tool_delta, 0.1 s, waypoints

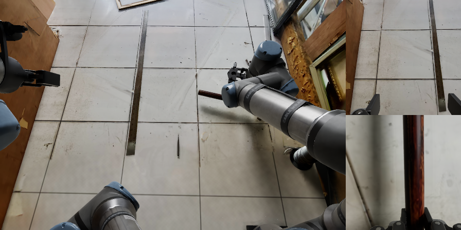R 298 839 506, 0 100 0, 28 0 96, 25. L -338 462 336, -1 88 47, 100 2 -1, 88. Camera 892, -1 89 47, 100 1 0

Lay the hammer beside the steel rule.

R524499500500500486475 L500500500500500500499
